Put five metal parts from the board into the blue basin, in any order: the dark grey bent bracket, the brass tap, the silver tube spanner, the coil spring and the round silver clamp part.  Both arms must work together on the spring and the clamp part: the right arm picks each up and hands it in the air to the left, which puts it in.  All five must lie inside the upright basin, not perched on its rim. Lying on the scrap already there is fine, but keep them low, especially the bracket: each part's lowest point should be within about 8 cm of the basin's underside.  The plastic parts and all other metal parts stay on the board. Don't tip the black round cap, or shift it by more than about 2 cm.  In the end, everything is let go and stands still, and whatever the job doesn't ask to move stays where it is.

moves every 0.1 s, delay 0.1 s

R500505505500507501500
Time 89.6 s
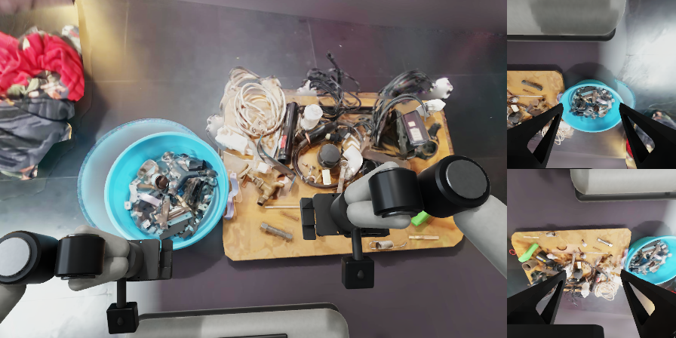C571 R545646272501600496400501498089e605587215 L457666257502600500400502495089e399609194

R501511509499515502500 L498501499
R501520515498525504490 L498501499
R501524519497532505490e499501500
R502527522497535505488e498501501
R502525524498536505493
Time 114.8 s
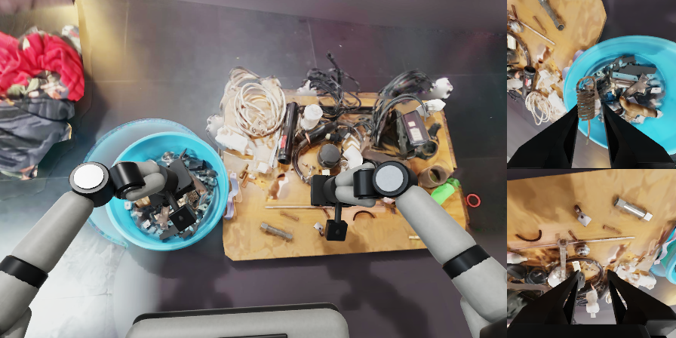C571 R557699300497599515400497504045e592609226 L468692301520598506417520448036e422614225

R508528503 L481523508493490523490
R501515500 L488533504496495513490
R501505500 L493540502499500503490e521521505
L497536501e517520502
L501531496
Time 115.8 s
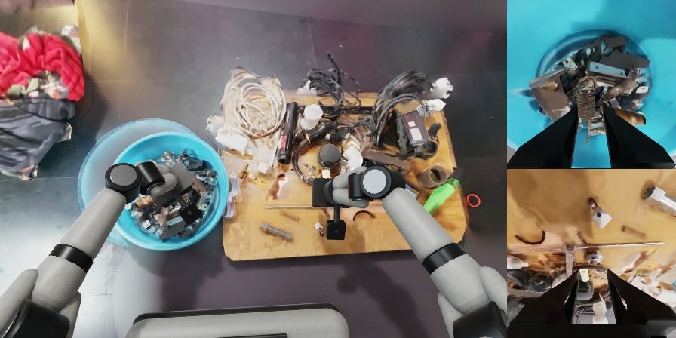C571 R559706300500599514400500504045e588614228 L462712303500600499421500439036e433621230

L499499502
L499499502
hold
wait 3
R500509501 L502504499
R500518502 L503508498
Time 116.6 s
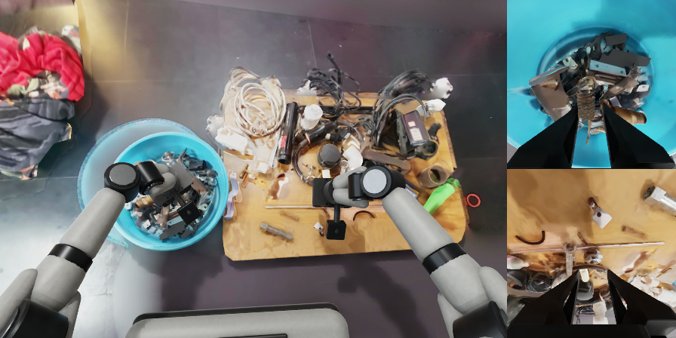C571 R560707301501599515400500504045e587615228 L461712304500600500420500440036e434621230

R497521501 L504512497
R495520500 L503512498
R496516501 L504513495
R498515502 L505512495
R499515501 L504508497
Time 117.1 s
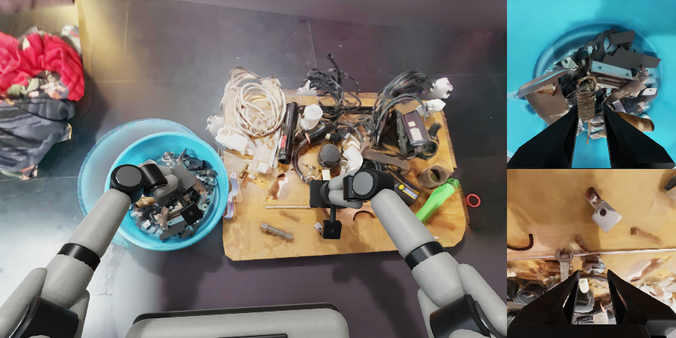C571 R560716302501599514400500504045e582619230 L462716304500600501420500440036e436622231

R498515500 L502504498
R497508501 L501502498500500500518
R498503501 L500502498500500500518
R499500502500501500460 L500502498500499500516
R500500501500501500460 L500502498
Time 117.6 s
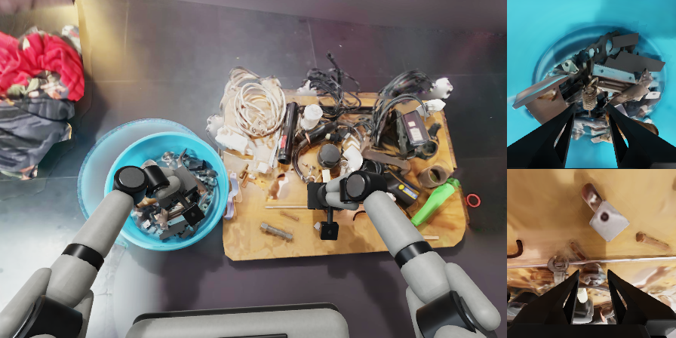C571 R559719302500599513400500504038e579621231 L463717303500600501420501440052e437623231

R500500501501500500463
R500500501501500500463
R500500501500500500463
hold
hold
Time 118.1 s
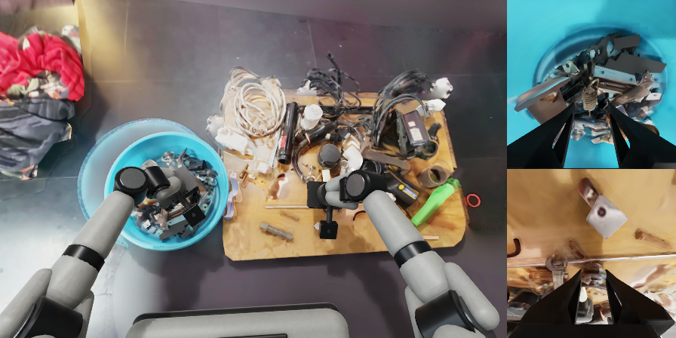C571 R559719302500599514400500505037e579621231 L463717303500600501420501440052e436623230

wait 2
R500495503 L500488500
R500489506 L500476500
R499479506 L498459500
R499471507 L496447501
R499460504 L502450500497495494500
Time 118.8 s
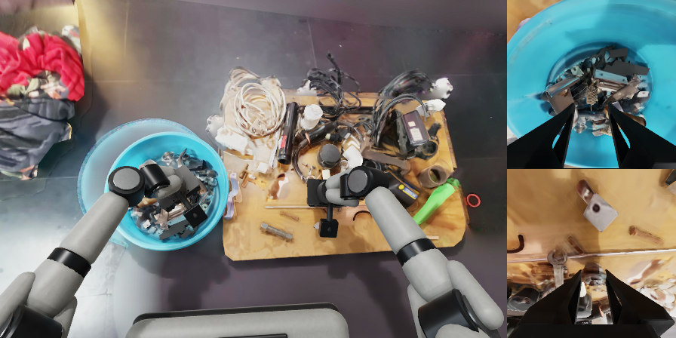C571 R557713304499599514400498505037e581618231 L466704301503600500420502440052e429620228

R499455500 L507461495492489486500
R480460495501499510490 L510474491488483480500
R464466492502498521490 L512482488486481477500
R452474487501498527490 L517485485485481475500
R449481484500498527490 L519485484486482476500
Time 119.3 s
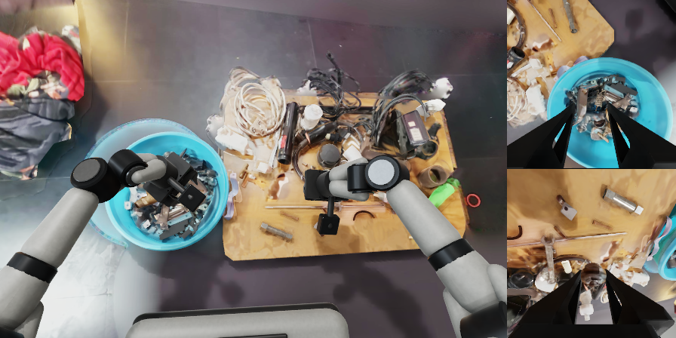C571 R544695300475596514403475502037e589613227 L475688297543589488444516419052e421618223

R446481485501498528490 L520485485486482475505
R444479486502498529490 L520484488487481475505e491518479
R444479486501498528490 L519484488487481475500e491519477
R444480485500498528490 L521485486486481474500
R448480488501499526490 L518488487487482476500
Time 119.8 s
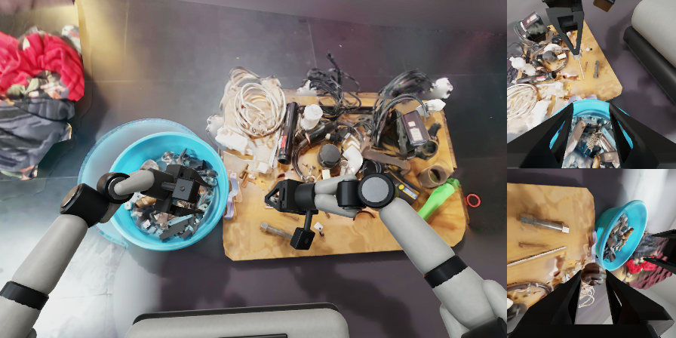C571 R517685292432573511427432499037e591619222 L488678290583555491482512402056e417625213

R448479488501498525490 L515487490488483478500
R462484491501499519490 L511490494491488484500
R472488495501499513490 L507493496494491489500
R487493499501500506490 L502495501498495495500
R494495501 L499497502
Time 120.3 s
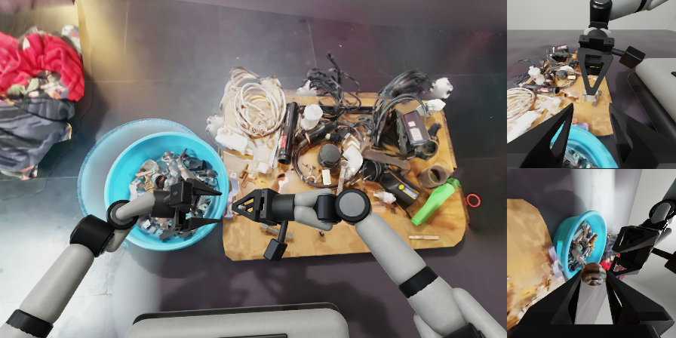C571 R500679287414551509449414498037e587627220 L494674286595530502502500400056e415630205

R498496502 L497498504
R499497501 L497498504
R499497501 L497498504
R499497501 L497498504
R499498501 L498499502
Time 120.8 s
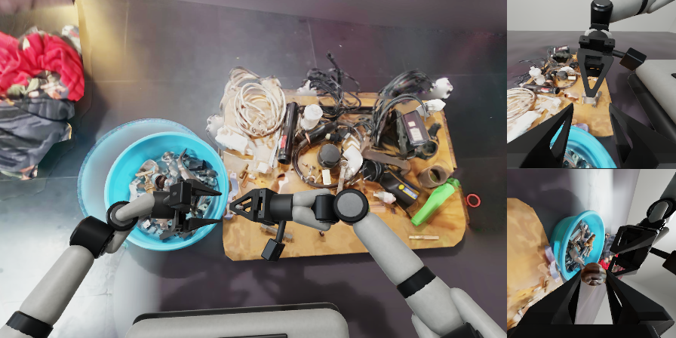C571 R500678287414550510449414498037e587627220 L494674286595530502503500400056e416630205

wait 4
L509503501
L518506501
L525508500
L527508498
L523507500
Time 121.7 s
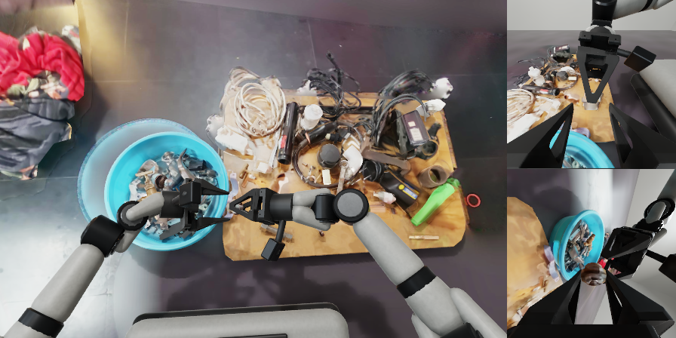C571 R500678287414550510450414498037e587627220 L501677287595531503503500400056e419633206

L520506500
L513504499500500500490
L506502499500500500490
L502502499500500500460
L502502499500500500460
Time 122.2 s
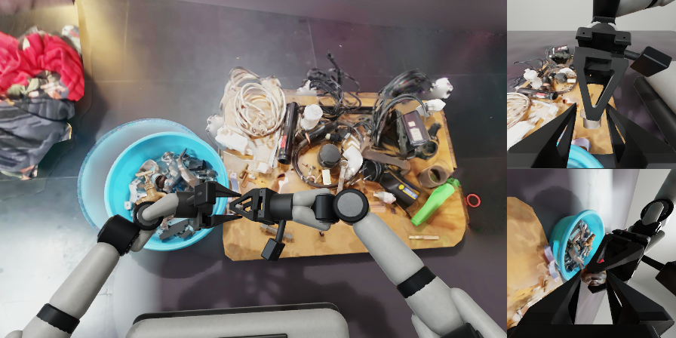C571 R500678287414550510450414498037e587627220 L505677288595530503503500400032e421635207

L502502499500500500469
L502501499500500500470
L502501500500500500470
L502501499500500500470
L501501499
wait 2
R499499500500500501518
R499499500500500501518
R511494497500500500516
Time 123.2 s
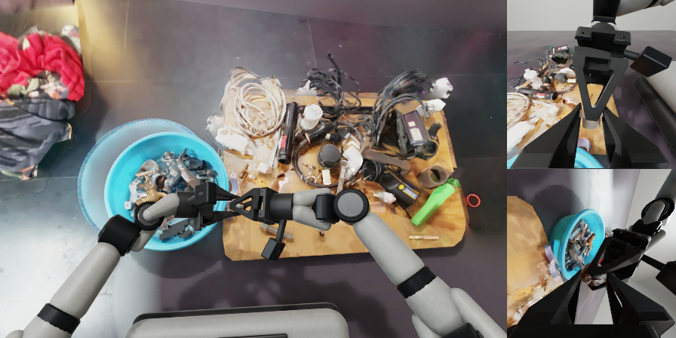C571 R500678287414549511450413498051e589626219 L505678287595531504504500400031e421634207

R524491495
R531496496493510497500 L487497501
R529504497486519495500 L474495501500500501490
R523513494480525493500 L456502503500500515490
R520519491477528492500 L446509503500501529490
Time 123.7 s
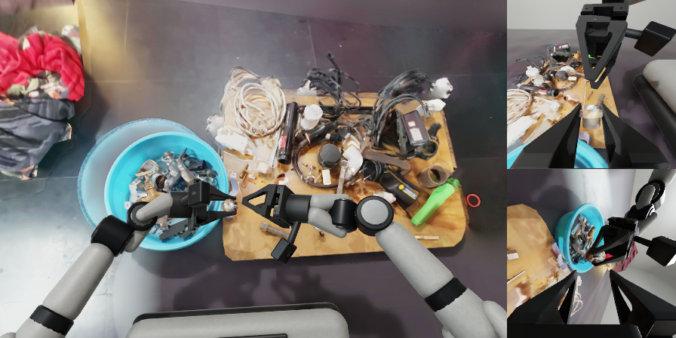C571 R510675287419555522450417524053e596620214 L497679287593537504504499400031e418630207

R518520491477529492500 L441512506501501537490
R518519493477529492500 L439512509502501537490
R518520491477529492496 L438515507501500537490
R516519491477528493500 L438516505500500538490
R515519491477528493500 L441514505500501537490
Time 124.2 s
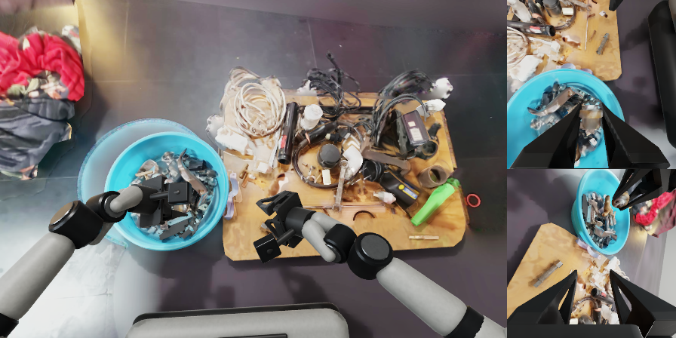C571 R518684285444576533469444577050e601616208 L466690289548588502504500400031e410614210

R514518492477529493500 L442512506500501536490
R510516493478529494500 L453518505500500531490
R507514493479528495500 L464525505499500526490
R506513495479528495495 L484534502499501513490
R505513496478528495495 L495541500e513528501
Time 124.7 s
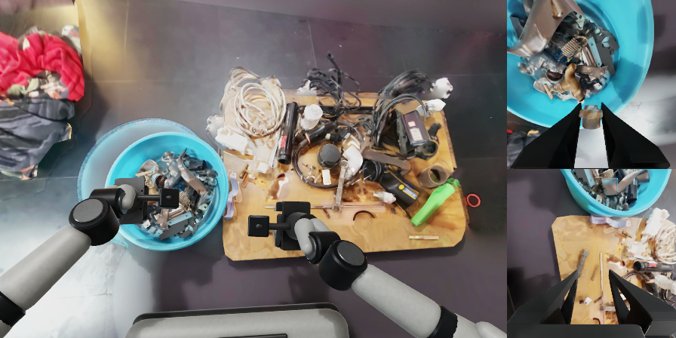C571 R526693281471593521513482597048e596622211 L443702290499600501504501400031e413611215

R506521497483522496500 L498538498e511527498
R506527497488516497500 L501532496
R506530496493509498500 L504515500
R503528496497503500500 L503502503
R501516498 L500495506
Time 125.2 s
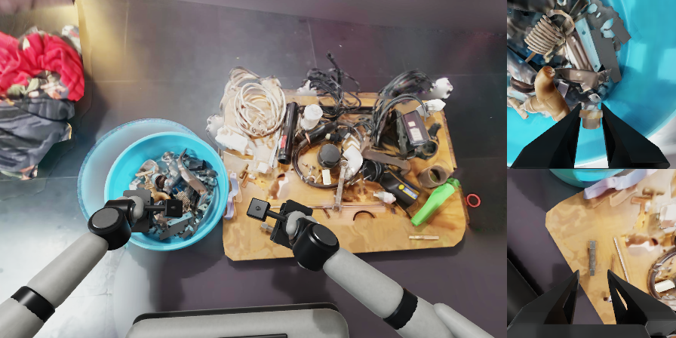C571 R528706278480598507536500593045e588630215 L442715288500600498504499400031e417619216

R502506501 L500496505
R502500504 L500496504
R502500504 L500496504
R503500503 L501497503
R503500503 L500498502
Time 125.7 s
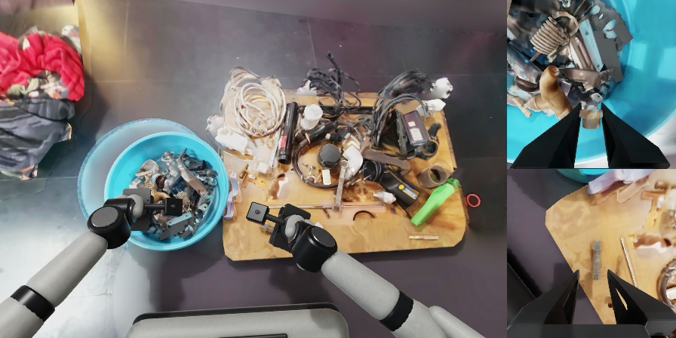C571 R528708277480598507537501593045e587631214 L442715289500600499504499400031e417619216

R502500503
R502500501
hold
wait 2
R500508502 L500504500
R499517503 L501508500
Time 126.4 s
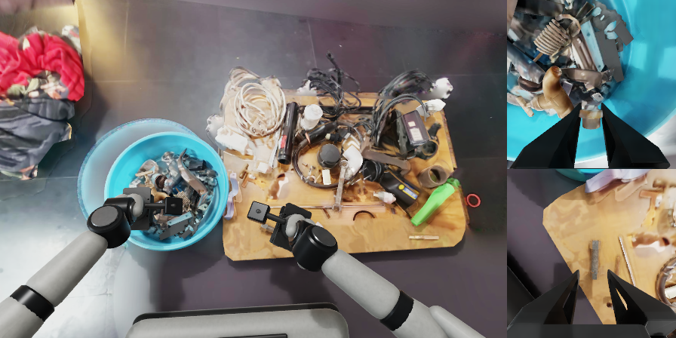C571 R529709279480598508537500593045e587632214 L443714290500600500503500400031e417620216

R498520501 L500512499
R497519498 L500513498
R497518498 L501514496
R497517499 L501514497
R496515498 L501509497
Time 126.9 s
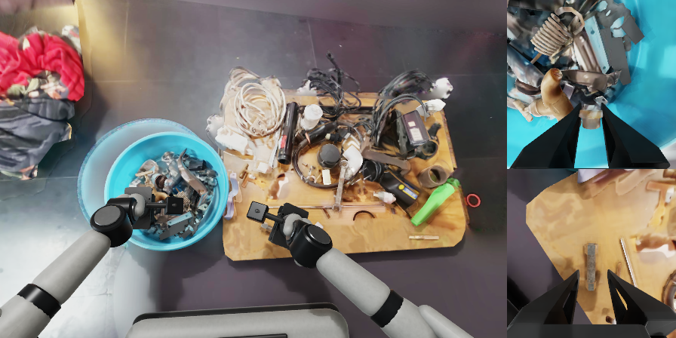C571 R529717280481598508537500593045e584635214 L442719291500600501503501400031e419621217

R496514498 L500505497
R498509498499500500486 L499503498499499500516
R499504498499500500486 L499503498499499500516
R499502498500500500462 L500503497499500500514
R499502497499500500469 L501502497
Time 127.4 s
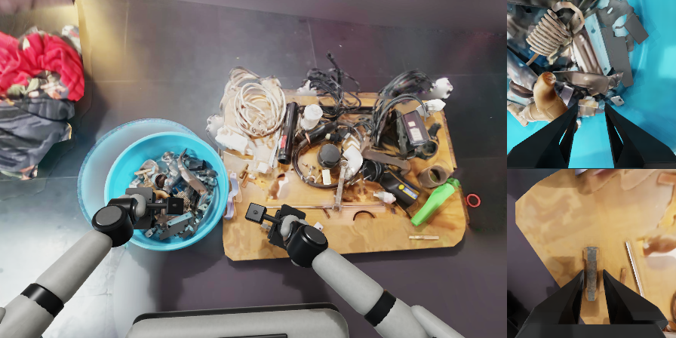C571 R528720280481598508537500593022e582636214 L442719291500600501504501400044e419622217

R498501498499500501479 L501503497
R498501498499500501479 L500502497
R499501498500500500479 L500502497
L499501498
R499501498
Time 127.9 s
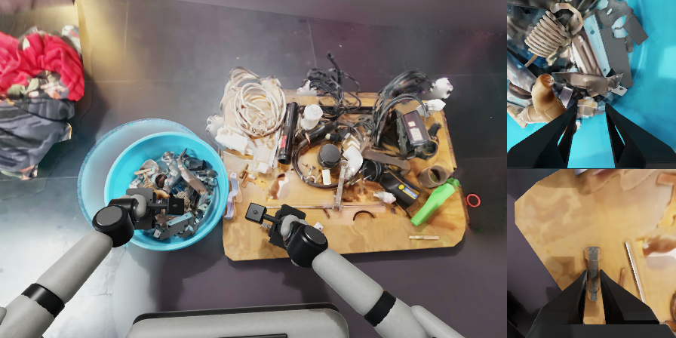C571 R528720280480598508537500593021e583635214 L443719290500600501503501400044e418620216

R499502498
R499501498
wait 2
R500488499 L500488500
R500475500 L500476500
R500459503 L500458499
R500449506 L496444502
R484451507501496500490 L488442502501506500500
R470458507501493500490 L481447499500513501500
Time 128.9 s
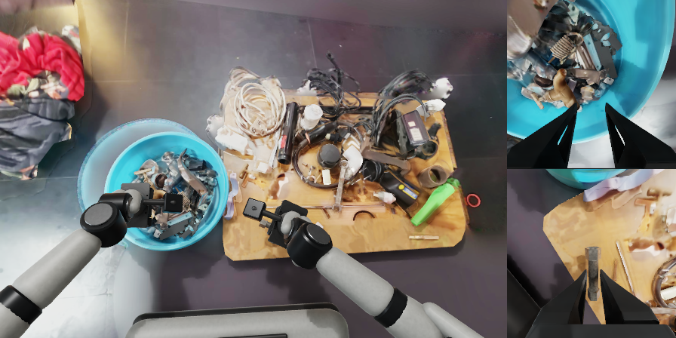C571 R525703280481598508536499593021e583631218 L444700290502600501499501400044e412611214

R451474509501489500490 L473460494499523502500
R437484513502486501490 L471469492499531501500
R433491514501486501490 L469471492499534501500
R433492514501486501490 L465470494500534502500
R432492514502486501490 L464470498501531502500
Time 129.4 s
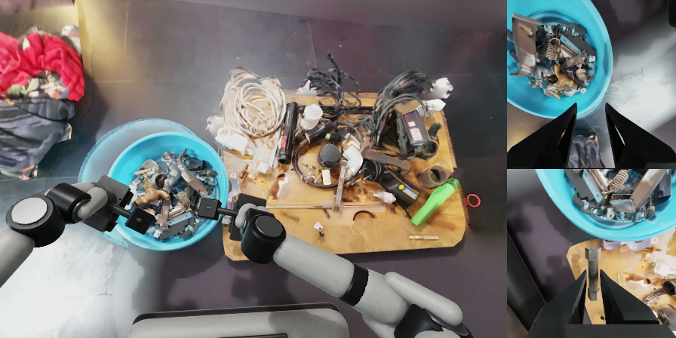C571 R493698282479598501513501599021e565627232 L430683285502600498440500420044e404595208

R431492512502485501490 L468473499502528501500e494488493
R431492511502485501490 L479480499502521500500e496494496
R432492512502486500490 L486488498501514500500
R444506510502489500490 L493498496499507500500
R456519506501491501490 L498497502
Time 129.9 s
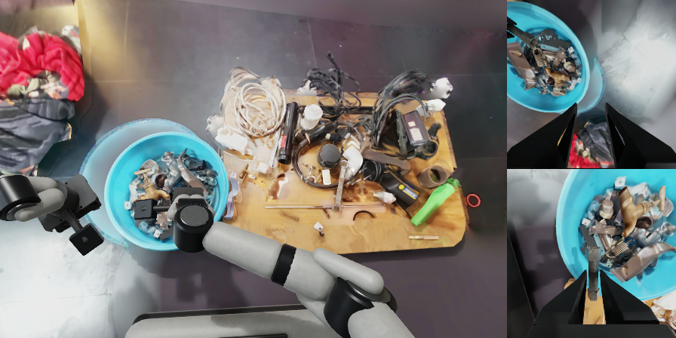C571 R464698285479598499491500600021e544625238 L421676283500600499420500440044e402591207

R478532502500495501490 L500497504
R494539500 L501497503
R500531502 L500497503
R499522500 L500497503
R494513502 L500499502
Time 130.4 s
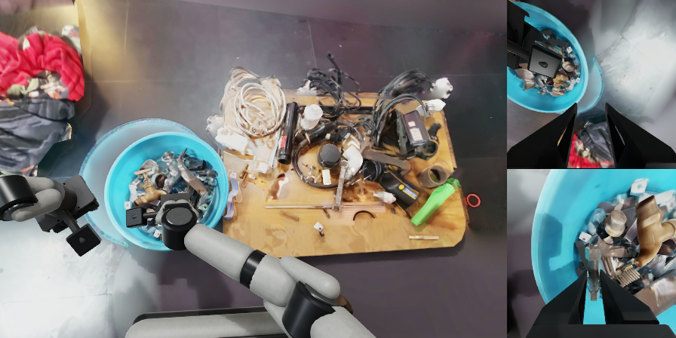C571 R460716283480598496487502599021e531628236 L421675284500600499420500440044e402591207

R496512504
R499506504
R499501502
R498498503
R499497504
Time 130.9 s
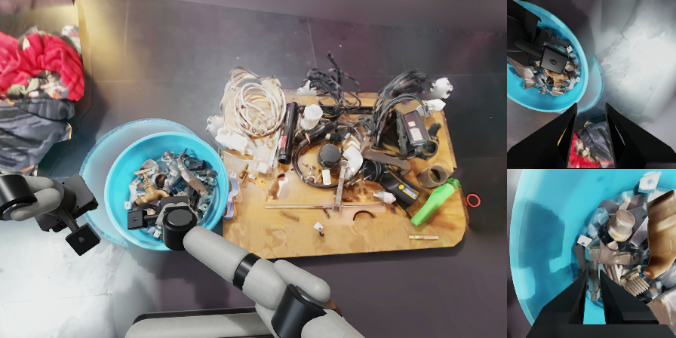C571 R459719284479598496487501599021e528628235 L421675284500600500420500439044e402591207

R500497504
R501498504
R501499503
R500499502
R501499502
hold
R500500501500500500516
R499499501500500500516
R501487500500500500514
R500475500
